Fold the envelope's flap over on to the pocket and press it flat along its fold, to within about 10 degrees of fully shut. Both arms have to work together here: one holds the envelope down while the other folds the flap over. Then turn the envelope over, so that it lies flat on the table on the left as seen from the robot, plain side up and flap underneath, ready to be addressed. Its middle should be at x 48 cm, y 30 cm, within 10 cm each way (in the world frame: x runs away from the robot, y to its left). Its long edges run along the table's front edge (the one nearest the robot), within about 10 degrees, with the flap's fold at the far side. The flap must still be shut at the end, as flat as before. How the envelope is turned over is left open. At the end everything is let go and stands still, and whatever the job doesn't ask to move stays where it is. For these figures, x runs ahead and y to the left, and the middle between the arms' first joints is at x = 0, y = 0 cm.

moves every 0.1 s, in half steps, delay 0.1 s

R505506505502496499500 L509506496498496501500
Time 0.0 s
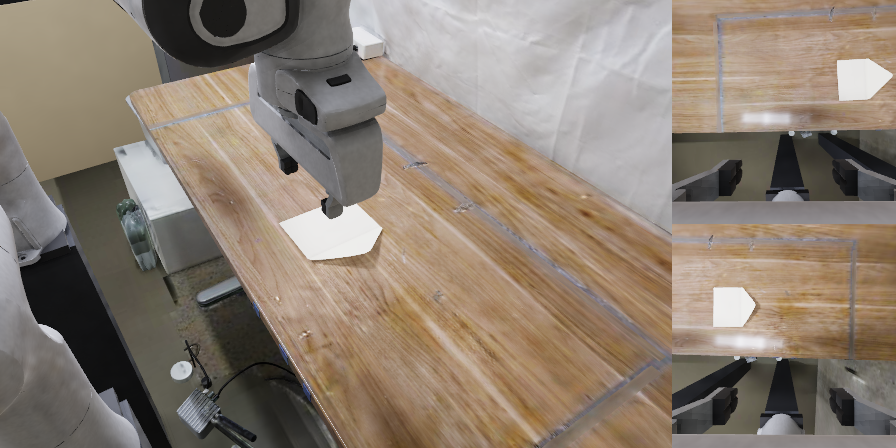C542 R492588359500600498554498416079e395503300 L426590466499600500550501414078e329502407

R509514510502492499500 L519512493498494501500
R520530520506486500500 L542528485494486502500
R526542528508480500500 L557536481492480502500
R525534522508484500500 L549530483492486502500
R520532522508486498493 L548528485492484502500
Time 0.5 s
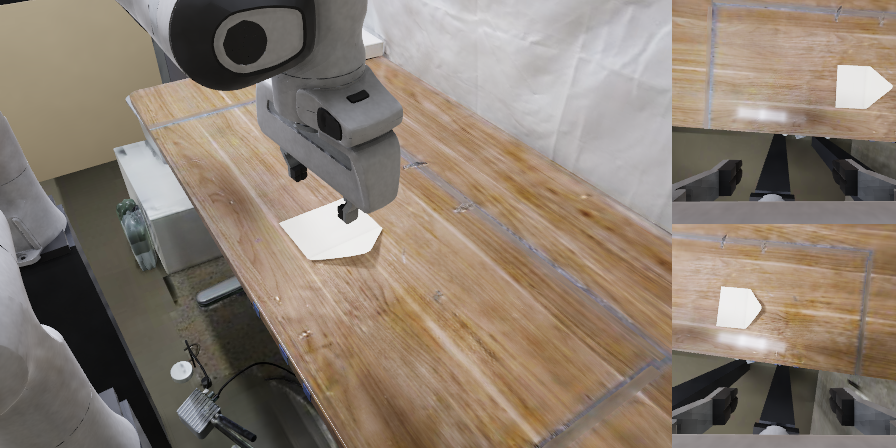C542 R496594363501600502563501423079e401501302 L434596463498600496559498419078e337500411

R523532525510482497493 L549530481492478500500
R527544530510478499500 L562542477490478503500
R520532520506486500505 L542528485494488502500
R520524520506486500491 L538522488492486502500
R519528524508480498491 L543526484492478500500
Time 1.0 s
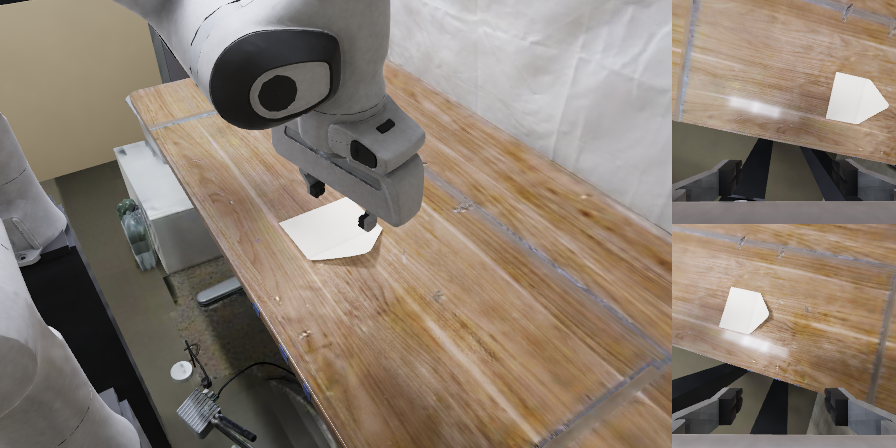C542 R501602369502600509574505433068e412498307 L445603459497599489571494430078e352497419

R524544529510478499500 L556542477490478503500
R528548528510478499496 L562548477490478503500
R526540528512476499490 L556540479488474501500
R521536525510478499500 L551532480490478501500
R522542527510478499500 L551538480490478503500
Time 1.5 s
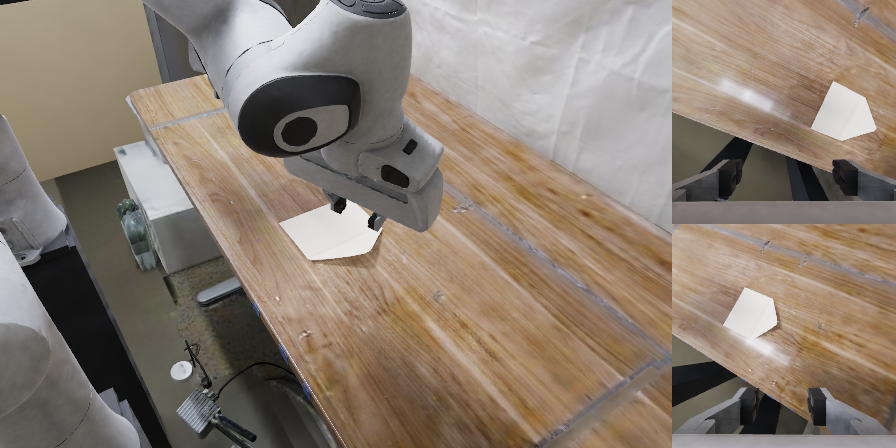C542 R506612375500599517586508450046e424497314 L458613453499598480584490447078e366497425

R524542529510474499491 L554540477488474503500
R521536525510478497490 L547536481490478501500
R519538524510478497488 L547538481490478501500
R517540526512474499500 L548538479490472501500
R518536520510480499494 L542534480490478503500
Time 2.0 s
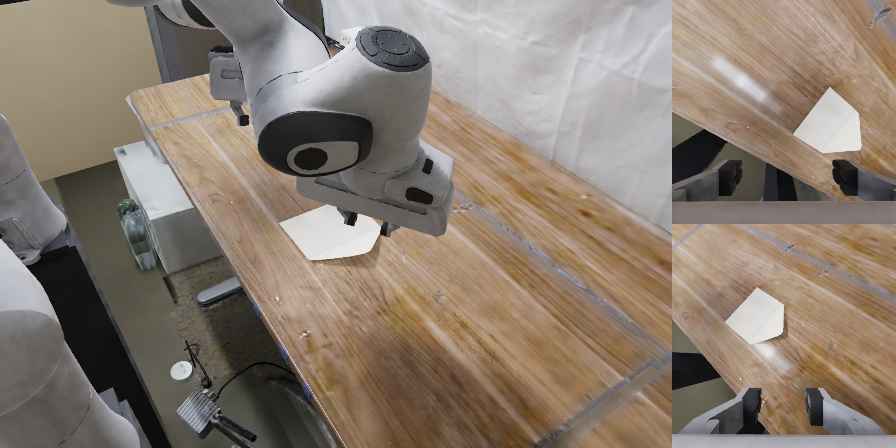C542 R511621381497597525595510471030e435498324 L469622448502596471594488468078e380501430

R520540522510480499496 L543540482490478503500
R515538527512472497491 L545538482488472501500
R512532522510480499500 L535530484492480500500
R516536521510480499500 L535538483490478503500
R512536524514472498490 L540534481486470504500
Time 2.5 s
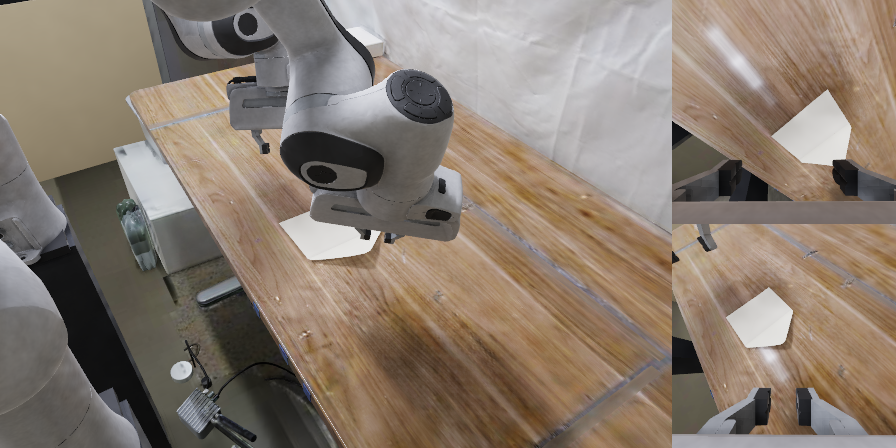C542 R515631386493594532599511492021e444502335 L479632444507593464599488490078e392506435

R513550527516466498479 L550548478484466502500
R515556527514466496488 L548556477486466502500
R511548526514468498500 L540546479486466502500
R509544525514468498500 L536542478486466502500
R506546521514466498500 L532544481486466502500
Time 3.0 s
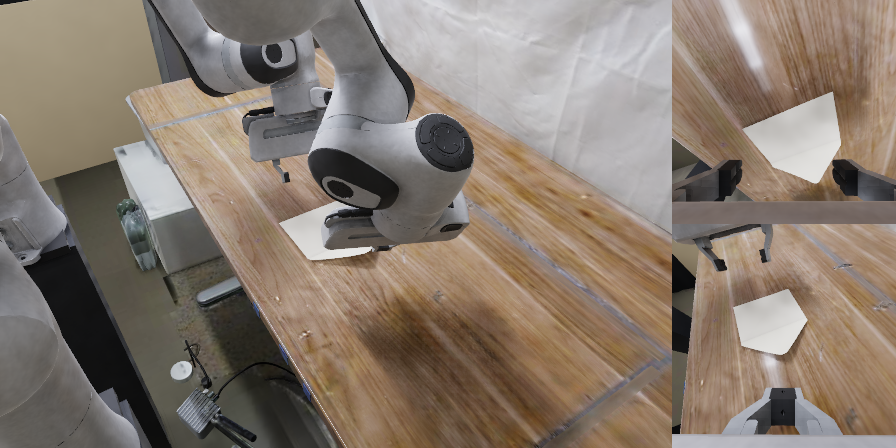C542 R517642392484590540597508523000e454509344 L489643438517588456597492522078e403514438

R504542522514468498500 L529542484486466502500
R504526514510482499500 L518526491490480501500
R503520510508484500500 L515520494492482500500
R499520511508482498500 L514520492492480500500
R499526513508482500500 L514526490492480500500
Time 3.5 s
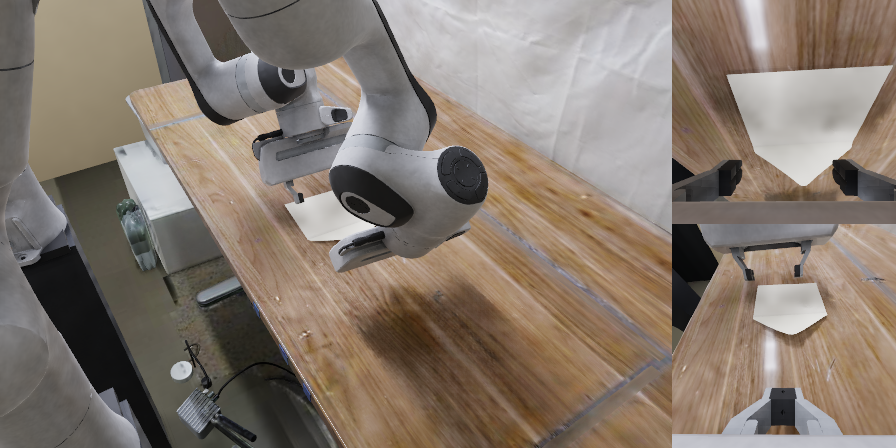C542 R517650396475587543589503545000e461514347 L494651435526584452589498545078e409519441

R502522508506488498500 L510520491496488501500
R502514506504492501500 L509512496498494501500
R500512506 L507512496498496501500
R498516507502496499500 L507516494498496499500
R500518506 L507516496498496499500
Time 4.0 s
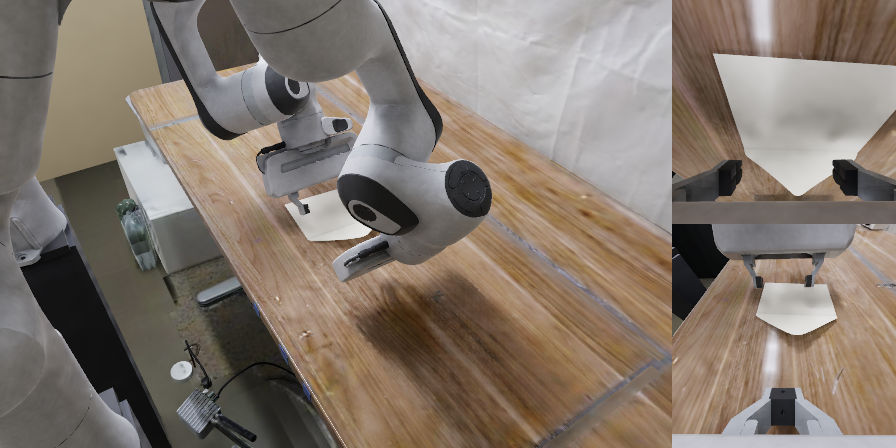C542 R517654397472585544585501552000e465517349 L495655433530582451585500552078e412523443

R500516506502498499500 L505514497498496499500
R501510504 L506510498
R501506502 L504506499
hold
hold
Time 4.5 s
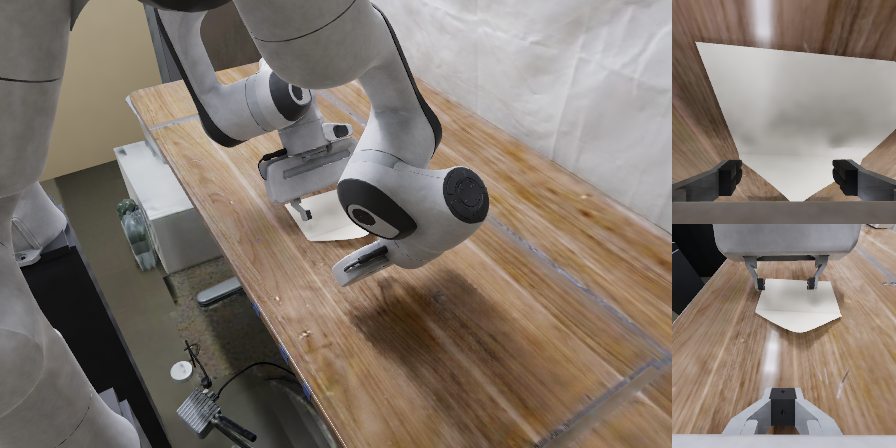C542 R517656398471585544584501554000e466519350 L496657433531582451584500554078e413525444

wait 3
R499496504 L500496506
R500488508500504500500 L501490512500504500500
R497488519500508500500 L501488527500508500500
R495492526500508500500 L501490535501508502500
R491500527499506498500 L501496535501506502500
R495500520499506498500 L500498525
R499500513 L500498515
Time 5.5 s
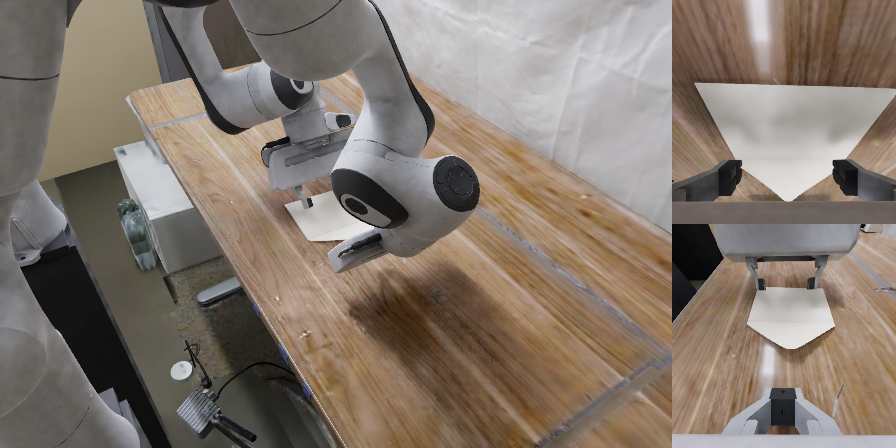C542 R516655404474585546587500549000e465519351 L497655440529582450587500550078e412524445

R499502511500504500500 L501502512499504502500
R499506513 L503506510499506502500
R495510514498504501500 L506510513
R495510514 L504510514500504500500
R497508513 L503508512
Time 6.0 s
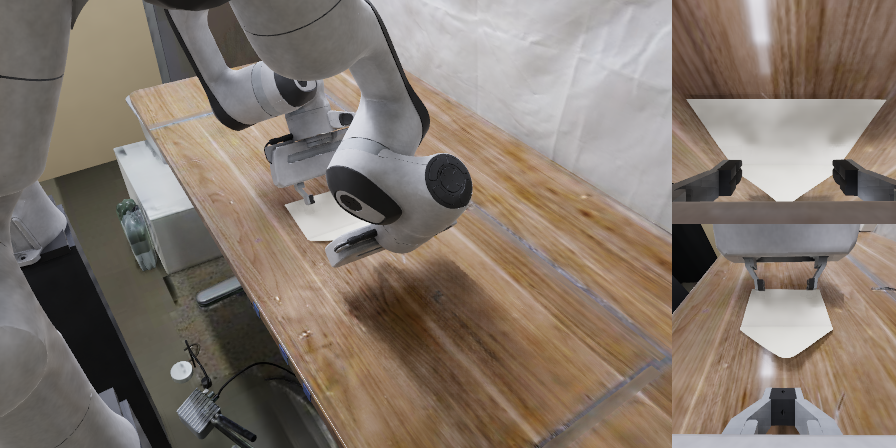C542 R515656407475585547589501546000e465519352 L497657443527582449588500547078e413526447

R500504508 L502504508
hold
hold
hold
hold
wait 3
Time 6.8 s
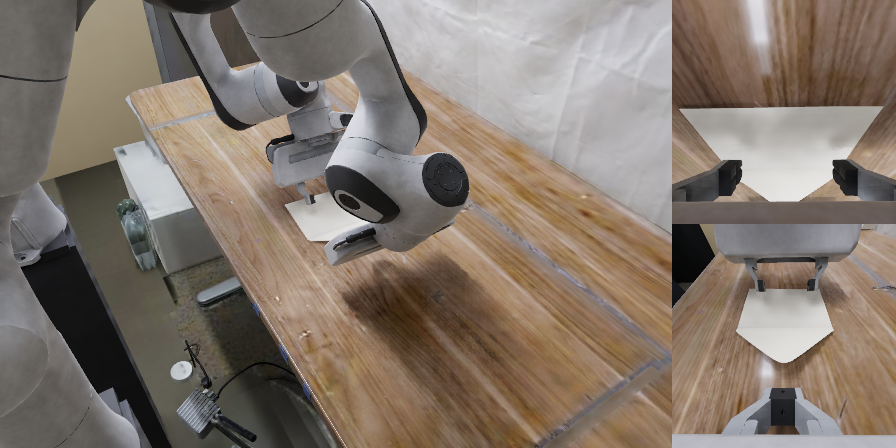C542 R515657408475585547589501546000e465520353 L498658444527582449589500546078e414527448

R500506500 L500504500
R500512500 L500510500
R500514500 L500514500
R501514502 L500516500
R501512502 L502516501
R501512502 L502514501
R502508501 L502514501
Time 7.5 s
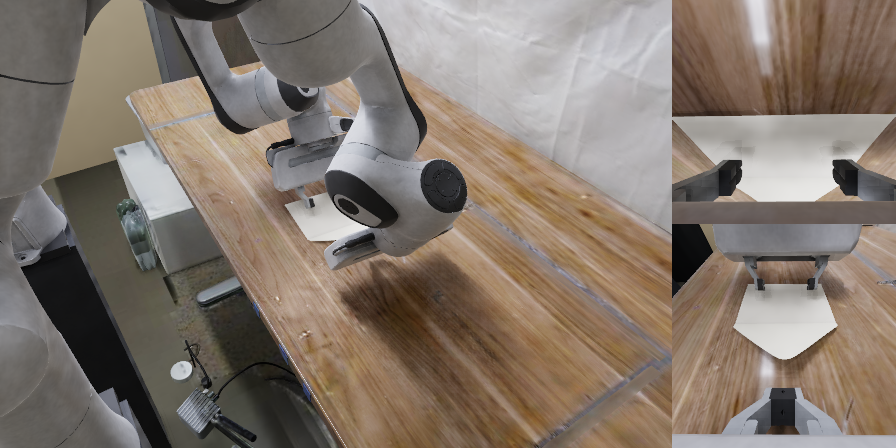C542 R515660408475585546589501546000e466522354 L497660444526582449589501546078e415528448

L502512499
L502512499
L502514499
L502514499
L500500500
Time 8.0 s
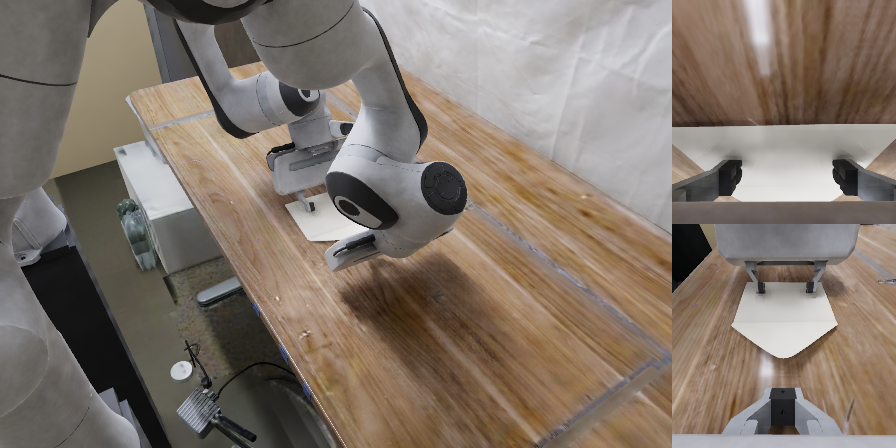C542 R515660408475585547589501546000e467523355 L498662444526582448589501546078e416530449

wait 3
R498500507 L500504500
R493502512 L500508500
R485500529 L500506500
R481498538 L500506500
R479486545 L500506500
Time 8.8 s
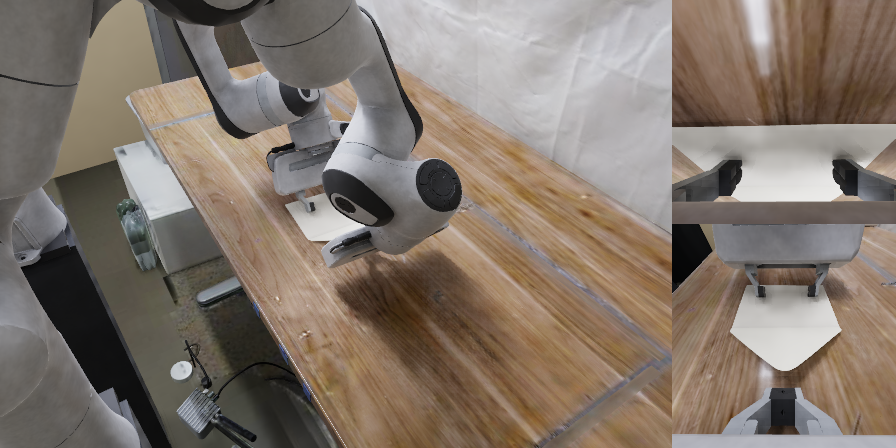C542 R513660412475585547589501546000e467523356 L498662444526582449589500546078e416530449

R480478541 L500506500
R481472538 L500506500
R479470539 L500506500
R475480540 L500506500
R476488542 L500506500
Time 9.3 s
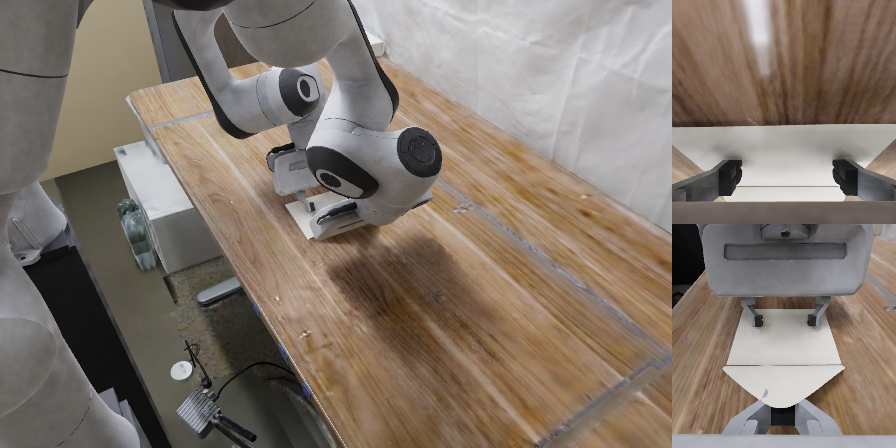C542 R508655423475585547589500546000e463521358 L498662444527582449589500546078e416530449

R478504543 L500506500
R482514540 L500506500
R488516526 L500506500
R494516516 L500506500
R497514511 L500506500
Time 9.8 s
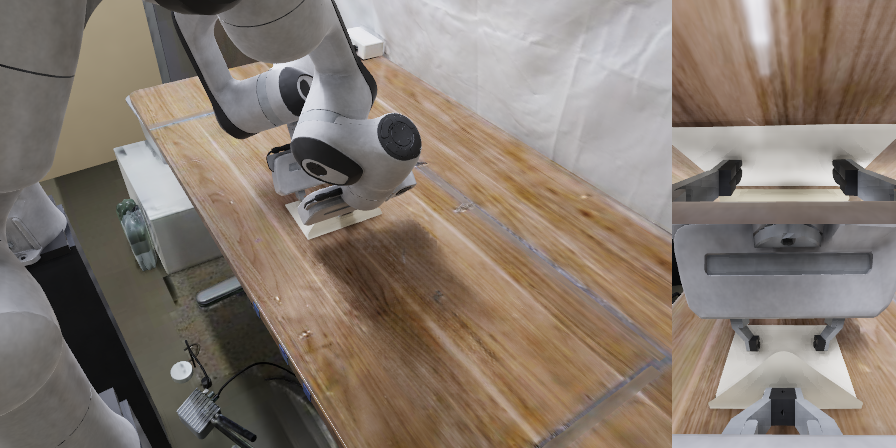C542 R503657431475585547589501546000e461524362 L498662444527582449589500546078e416530449

R495520512 L500506500
R494516510 L500506500
R498512507 L500506500
R499512504 L500506500
R499516502 L500506500
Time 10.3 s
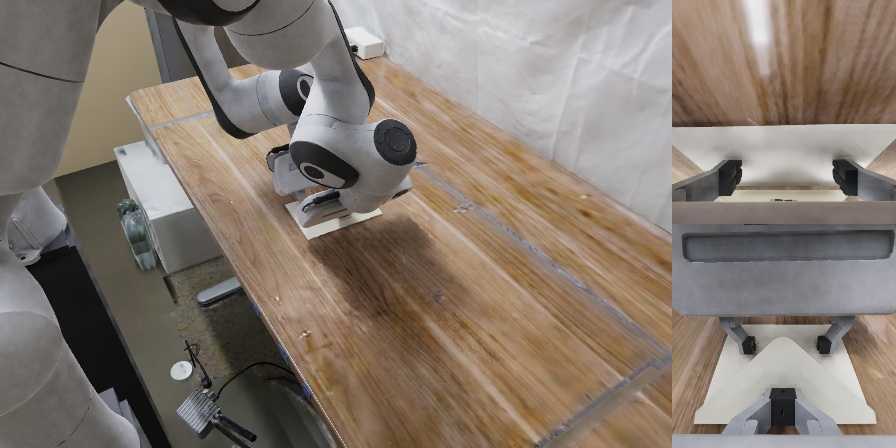C542 R502660434475585547589501546000e463526364 L498662444527582449589500546078e416530449

R499514502 L500506500
R501508502 L500506500
R501506502 L500506500
R501504502502502499514 L500506500
R501504502500502500509 L500506500
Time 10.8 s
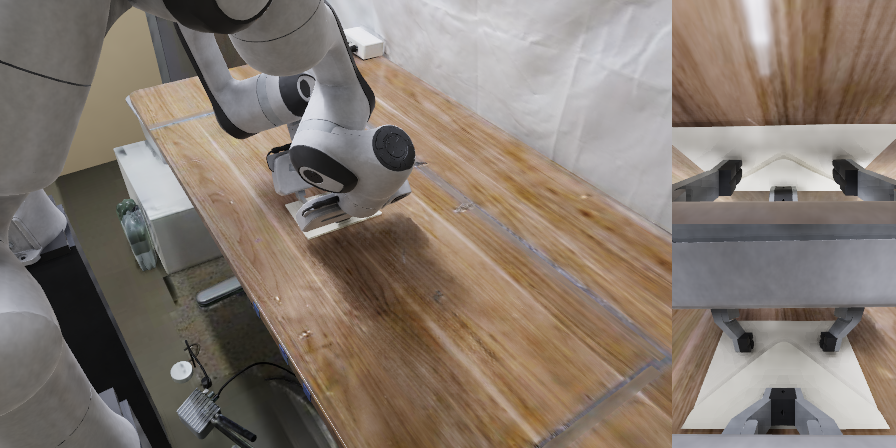C542 R502663434475585547589501546000e464528365 L498662444527582449589500546078e416530449

R500504500500500500509 L500506500
R499504498 L500506500
R499504498 L500506500
R499504498 L500506500
R499504498 L500506500
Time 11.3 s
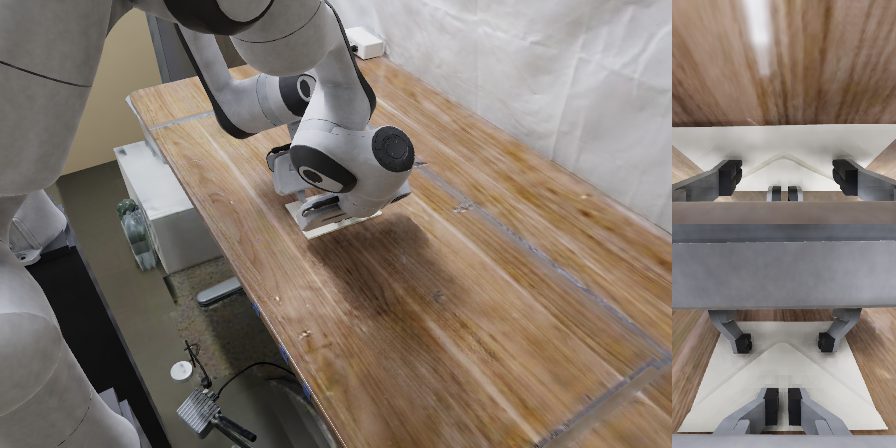C542 R502663434476585548589500545008e464528365 L498662444527582449589500546078e416530449

R499504498 L500506500
R499504498500500500540 L500506500
R499504498500500500540 L500506500
R499506498498500501540 L500506500
R499504498498500501538 L500506500
R499504498498500499527 L500506500
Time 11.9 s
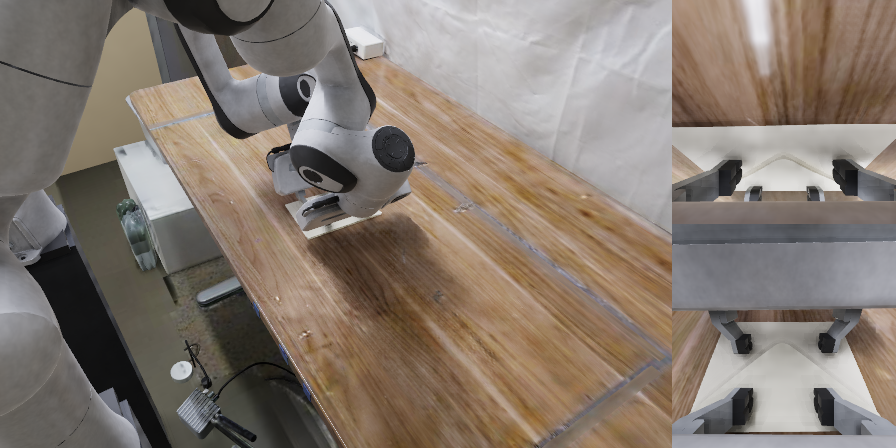C542 R502662434476585548589500545058e464528365 L498662444527582449589500546078e416530449

R499504496499500498513 L500506500
R501504496 L500506500
R501504496 L500506500
R499504496 L500506500
R499504498 L500506500
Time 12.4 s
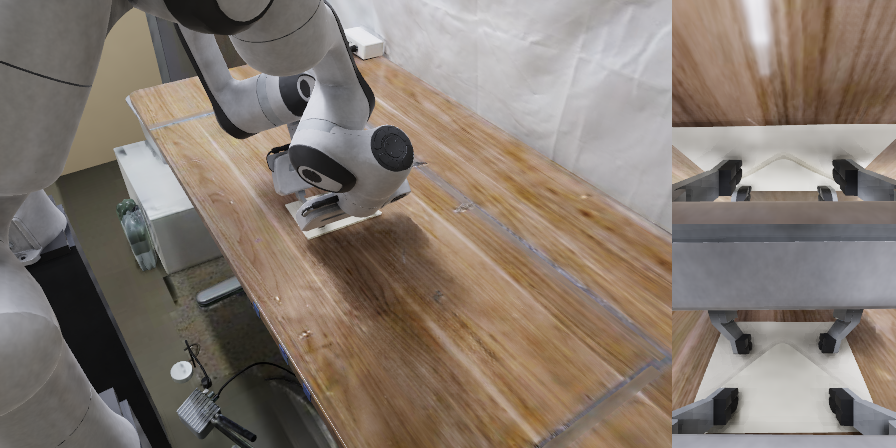C542 R502663434476585547589500545078e463527364 L498662444527582449589500546078e416530449

R499504496 L500506500
R501504496 L500506500
R499504498 L500506500
R499504496 L500506500
R501504496 L500506500
R501504496 L500506500
R499504498 L500506500
R502478493 L500504500
R504452491 L500504500
R508426481 L496504501
R508420477 L492504500500502500500
R508448475 L492504500
R511454472 L482504503501506502500
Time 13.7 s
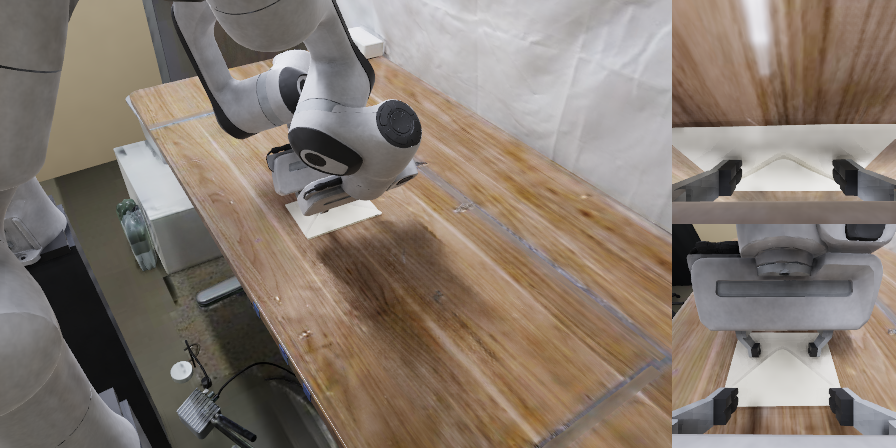C542 R504650431477585548589499545078e459519359 L498662444527581448589500546078e416530449

R514448467 L472504503501508502500
R513448470 L472504505501508502500
R514448465 L469504506500508500500
R515456463 L466504505500510500500
R513460470 L468504504501508502500
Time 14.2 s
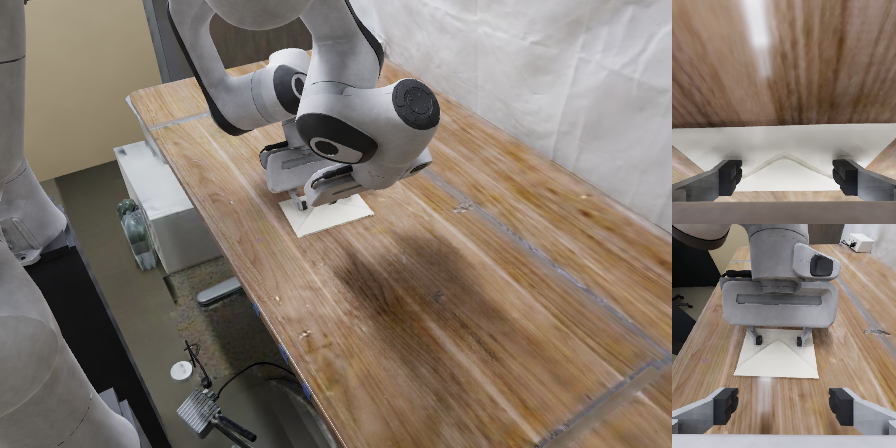C542 R507639424477585547589499545078e455513351 L493662445524581447591500541078e414529449

R511462472 L466504505501510502500
R509470473 L464504505501512502500
R510472475 L455504508501512502500
R507474480 L451504509501512502500
R500490494 L455504508501512502500
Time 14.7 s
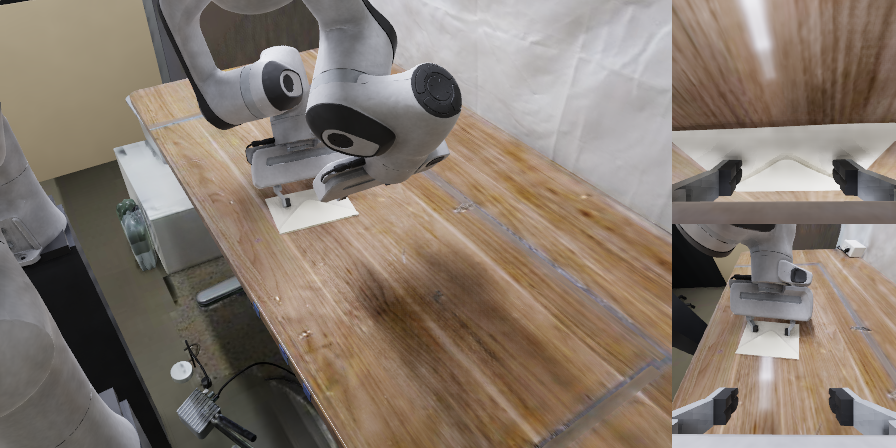C542 R511631417476585547589499545078e452508345 L485662446519581445594500533078e412526450

L455504508501514502500
L455504508500514500500
L455504508500512500500
L455504508501512502500
L455504508501514502500
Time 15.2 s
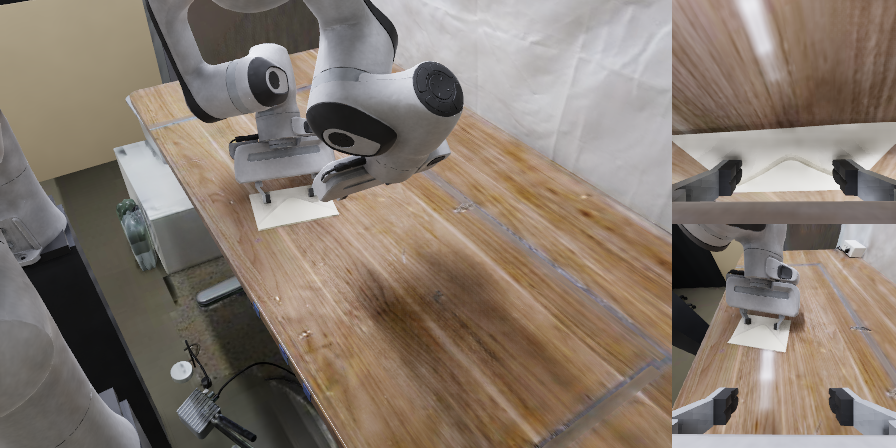C542 R511631416476585547589500545078e452508345 L476662448513581443597500523078e409524451

L455504508501514502500
L455504508501512502500
L455504508501512502500
L454504506501512502500
L455502508500512500500
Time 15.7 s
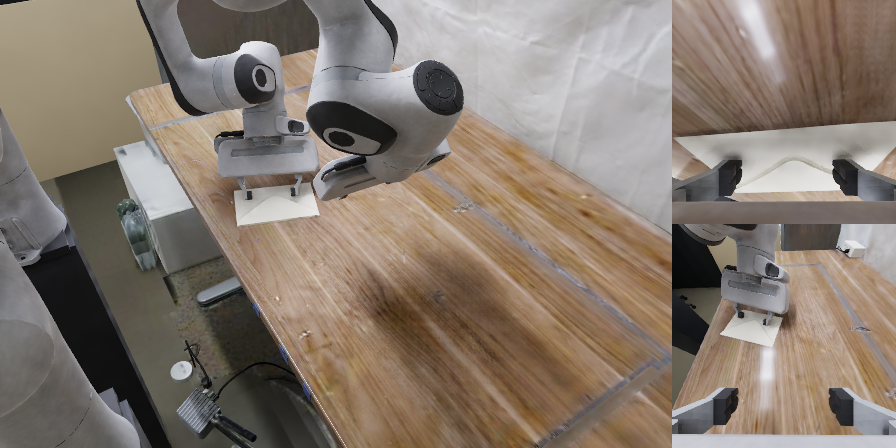C542 R511631416476585547589500545078e452508344 L466662449507581442599500512078e406521451

L455502508500512500500
L455504508501512502500
L456502507501514502500
L456502507501514502500
L455502508500512500500
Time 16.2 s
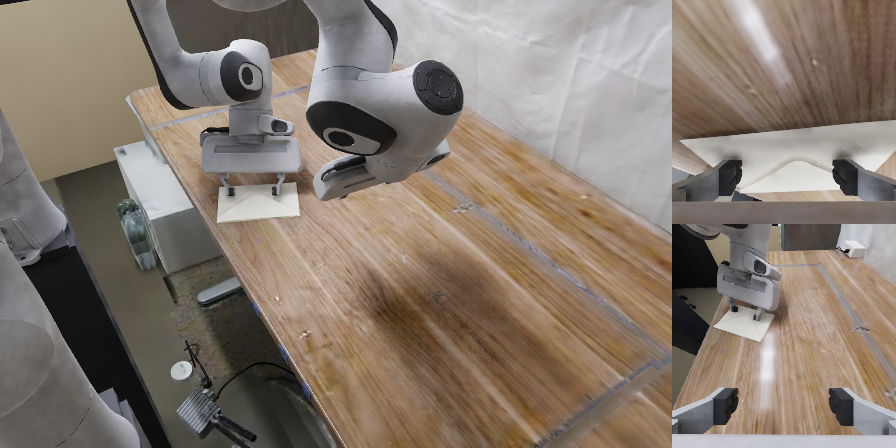C542 R511630416476585547589500545078e452508344 L457662451501581442600500501078e403519452

L455502508500512500500
L455502508501512502500
L456502507501512502500
L458502507501512502500
L456502507500512500500
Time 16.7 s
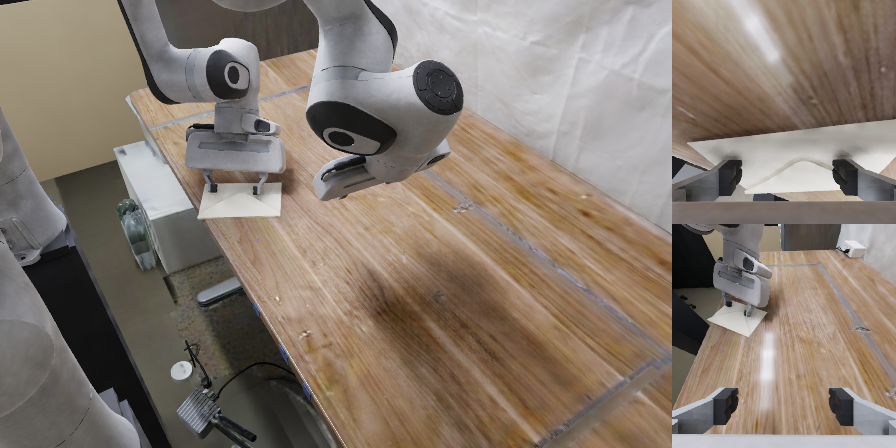C542 R511630416476585547589500545078e452508344 L447662453495581442600500491078e401517452

L456502507500512500500
L470502506501508502500
L474502505501508502500
L478502504500508500500
L474502505500506500500
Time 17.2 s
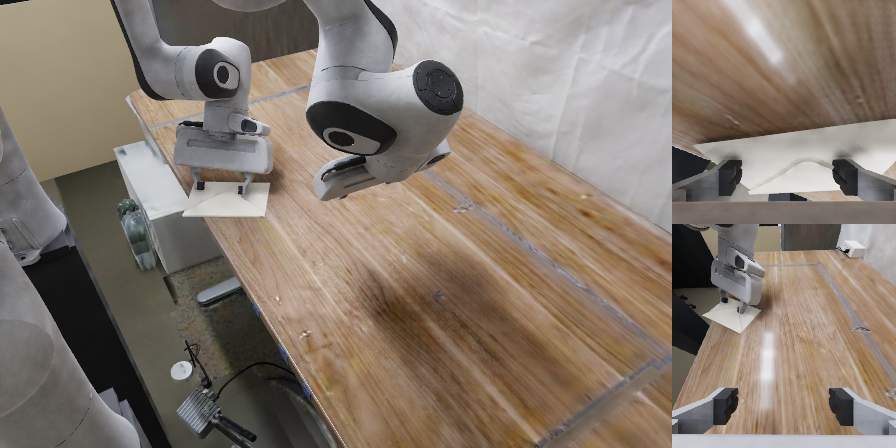C542 R511630416476585547589500545078e452508344 L440663454490581443599500483078e399516452

L476502504501504502500
L478502504501506502500
L480502503500506500500
L478502504500506500500
L478502504
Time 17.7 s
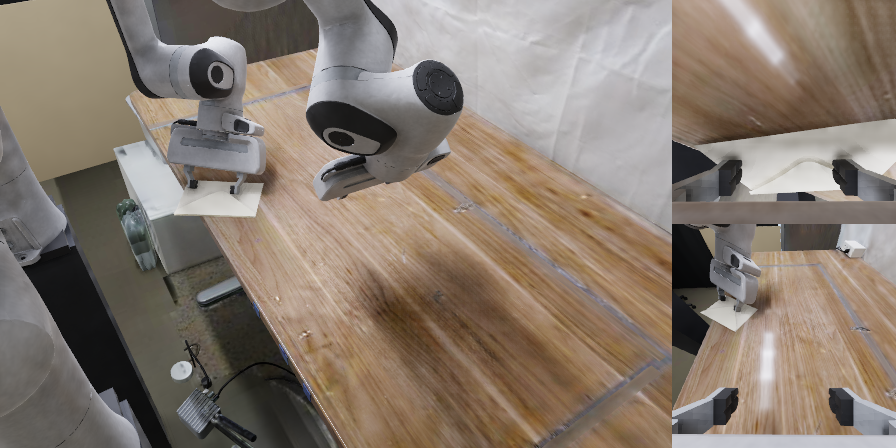C542 R511630416476585547589500545078e452508344 L436663455488581443598500479078e398515452

L486502502
L492502502
L494502502
L494502502
L494502502
L496502501
L496502501
L496502501
L494486502501500498500
L492472500502500493500
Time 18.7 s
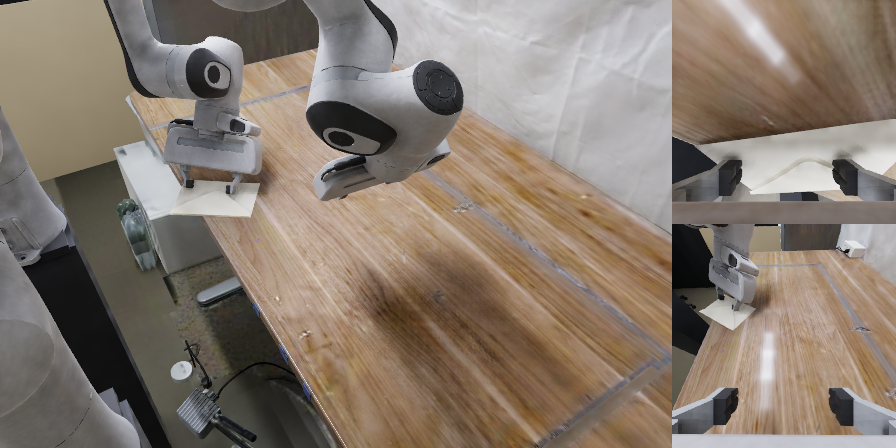C542 R511630416476585547589500545078e452508344 L434662455487581443597500478078e397514452

L489458497501496481494
L488456493500492469494
L479466491501490465492
L475472490501490465500
L477476490501490465488
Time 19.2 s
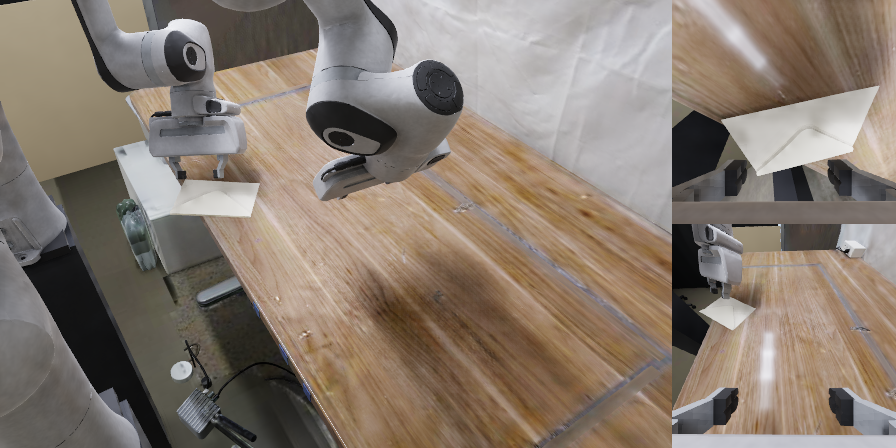C542 R511630416476585547589500545078e452508344 L430654454507583444596479482065e387507447

L475478490501490465500
L470484489501492465490
L472488487501492465500
L474494488500490463490
L475500490501490465495
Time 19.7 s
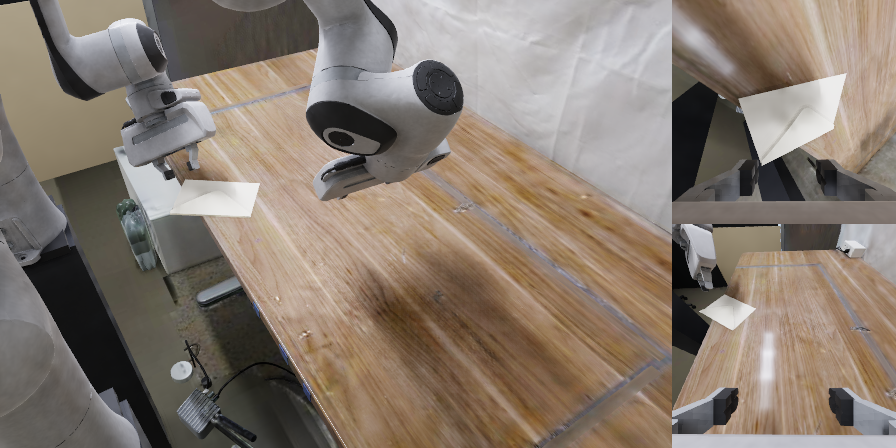C542 R511630416476585547589500545078e452508344 L423650452536576446586451489048e379503444

L475506492501490465500
L477510492501492465505
L481518492500490463500
L484524494500490463500
L493530496501490465500
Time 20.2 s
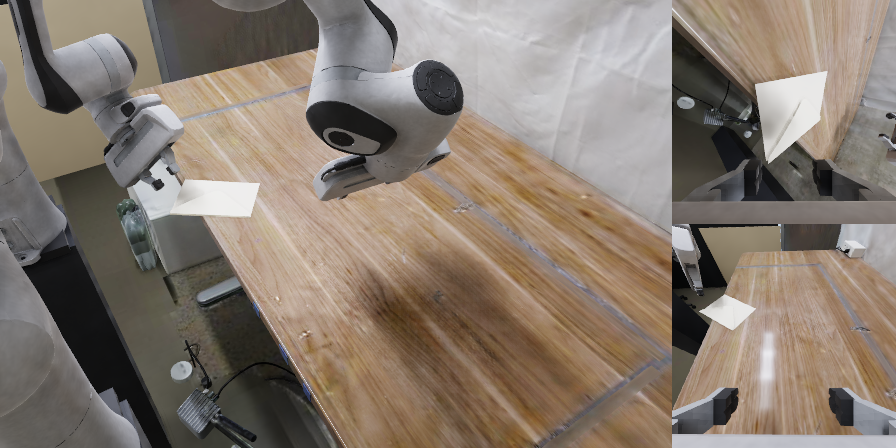C542 R511630416476585547589500545078e452508344 L417653449562561451568427495044e377506452

L499530498501492471500
L505522503501494479500
L505518503501498489500
L505514503
L509514502
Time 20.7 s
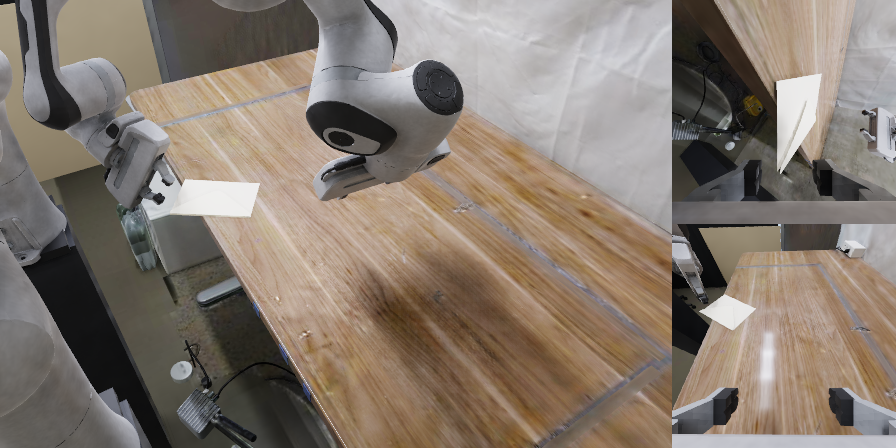C542 R511630416476585547589500545078e452508344 L416659448575549454553416497044e380515468

L509514502
L509514502
L507514502
L507512502
L504506501
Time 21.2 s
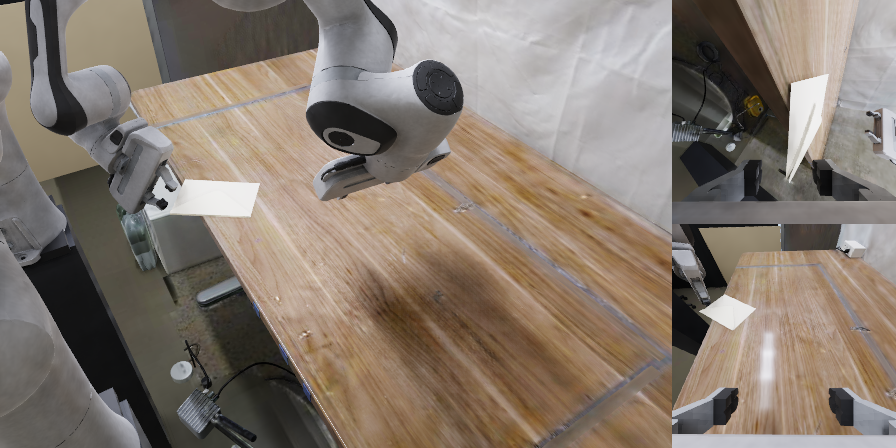C542 R511630416476585547589500545078e452508344 L416662448575549454553415497044e382518471

L504500501
L505498503
L505498503
L505498503
L504498501
hold
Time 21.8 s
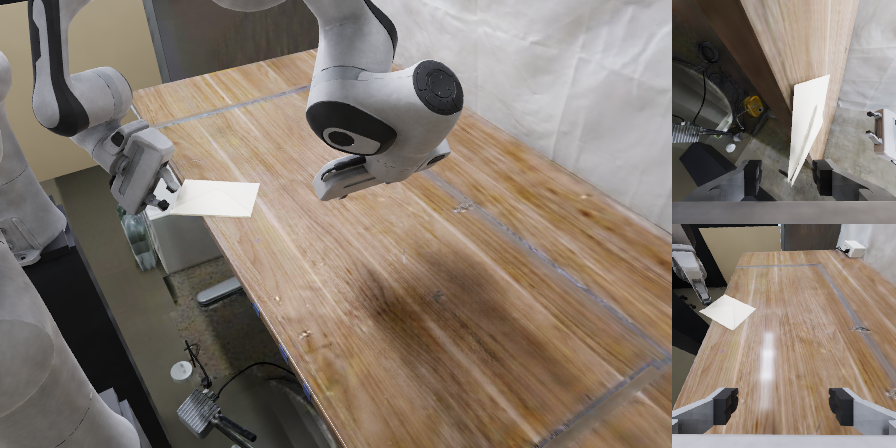C542 R511630416476585547589500545078e452508344 L417663449575548455553415497044e383519472

hold
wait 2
L508500500
L516500498
L526500497
L528500497
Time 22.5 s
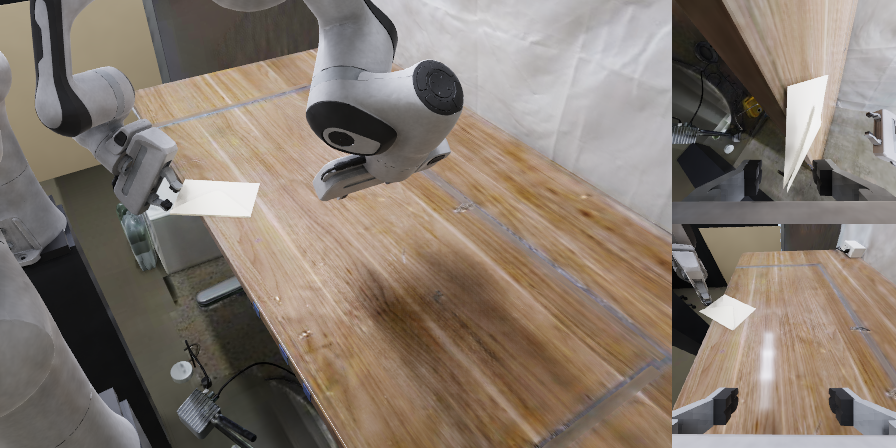C542 R511630416476585547589500545078e452508344 L419663448575548455553415497044e384519471

L527502499
L524502498
L518502499
L512502499
L504498501
